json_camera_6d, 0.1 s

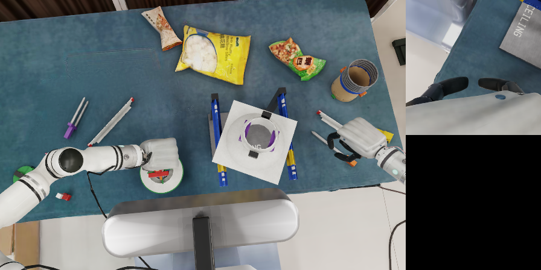R 364 46 964, -36 42 83, -54 -82 19, 13, tips 2 103 113, -13 117 145, -18 69 92, -34 75 80, -50 77 69. L -128 90 976, -23 43 87, 95 -9 29, 27, tips -1 97 118, 17 123 146, 21 69 88, 37 74 78, 53 78 69. Camera 1119, 0 -23 -97
{"right": {"position": [0.364, 0.046, 0.964], "rotation": [-0.763, 0.381, -0.522, -0.538, -0.822, 0.187], "gripper": 0.013, "thumb": [0.002, 0.103, 0.113], "index": [-0.013, 0.117, 0.145], "middle": [-0.018, 0.069, 0.092], "ring": [-0.034, 0.075, 0.080], "little": [-0.050, 0.077, 0.069]}, "left": {"position": [-0.128, 0.090, 0.976], "rotation": [-0.202, -0.900, 0.387, 0.952, -0.088, 0.292], "gripper": 0.027, "thumb": [-0.001, 0.097, 0.118], "index": [0.017, 0.123, 0.146], "middle": [0.021, 0.069, 0.088], "ring": [0.037, 0.074, 0.078], "little": [0.053, 0.078, 0.069]}}

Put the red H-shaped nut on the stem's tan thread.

{"right": {"position": [0.363, 0.046, 0.963], "rotation": [-0.762, 0.382, -0.522, -0.539, -0.822, 0.186], "gripper": 0.017, "thumb": [0.003, 0.103, 0.113], "index": [-0.013, 0.117, 0.145], "middle": [-0.018, 0.069, 0.092], "ring": [-0.034, 0.075, 0.080], "little": [-0.050, 0.077, 0.069]}, "left": {"position": [-0.126, 0.091, 0.976], "rotation": [-0.049, -0.916, 0.398, 0.965, 0.059, 0.256], "gripper": 0.000, "thumb": [-0.001, 0.097, 0.119], "index": [0.017, 0.123, 0.146], "middle": [0.020, 0.069, 0.088], "ring": [0.037, 0.074, 0.078], "little": [0.053, 0.078, 0.069]}}
